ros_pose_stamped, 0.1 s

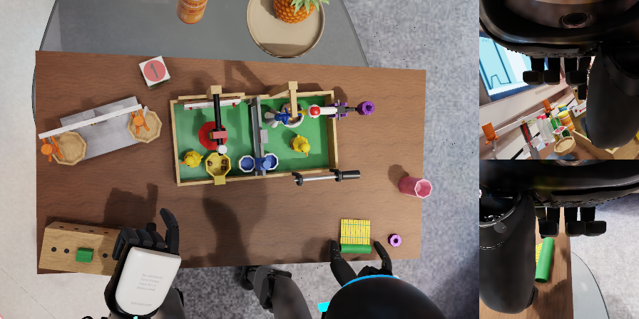R 89 -236 169, 54 -2 -84, 4 100 0, 89, tips -31 -46 210, -32 -152 218, -11 -72 124, 12 -75 124, 33 -86 130. L 180 195 316, 68 -12 -72, 60 -47 64, 32, tips 3 77 200, 4 127 207, 10 76 122, 32 81 120, 54 87 122. Camera 314 189 1016, -4 -18 -98, 3 -98 18
right_pose: {position: {x: 0.0887, y: -0.2360, z: 0.1689}, orientation: {x: 0.021, y: 0.960, z: -0.006, w: 0.281}}
right_gripper: {position: 0.0888}
right_thumb: {thumb_x: -0.0307, thumb_y: -0.0462, thumb_z: 0.2101}
right_index: {index_x: -0.0324, index_y: -0.1521, index_z: 0.2176}
right_middle: {middle_x: -0.0110, middle_y: -0.0715, middle_z: 0.1242}
right_ring: {ring_x: 0.0121, ring_y: -0.0754, ring_z: 0.1240}
right_little: {little_x: 0.0325, little_y: -0.0856, little_z: 0.1303}
left_pose: {position: {x: 0.1801, y: 0.1945, z: 0.3162}, orientation: {x: 0.807, y: 0.458, z: 0.288, w: 0.235}}
left_gripper: {position: 0.0318}
left_thumb: {thumb_x: 0.0035, thumb_y: 0.0774, thumb_z: 0.1999}
left_index: {index_x: 0.0043, index_y: 0.1270, index_z: 0.2073}
left_middle: {middle_x: 0.0099, middle_y: 0.0761, middle_z: 0.1219}
left_ring: {ring_x: 0.0322, ring_y: 0.0805, ring_z: 0.1201}
left_little: {little_x: 0.0536, little_y: 0.0866, little_z: 0.1217}

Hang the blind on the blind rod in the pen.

right_pose: {position: {x: 0.0859, y: -0.2379, z: 0.1656}, orientation: {x: 0.027, y: 0.961, z: -0.007, w: 0.276}}
right_gripper: {position: 0.0921}
right_thumb: {thumb_x: -0.0307, thumb_y: -0.0468, thumb_z: 0.2101}
right_index: {index_x: -0.0324, index_y: -0.1516, index_z: 0.2177}
right_middle: {middle_x: -0.0110, middle_y: -0.0716, middle_z: 0.1241}
right_ring: {ring_x: 0.0121, ring_y: -0.0755, ring_z: 0.1238}
left_gripper: {position: 0.0303}
left_thumb: {thumb_x: 0.0035, thumb_y: 0.0768, thumb_z: 0.2001}
left_index: {index_x: 0.0043, index_y: 0.1274, index_z: 0.2074}
left_middle: {middle_x: 0.0099, middle_y: 0.0761, middle_z: 0.1218}
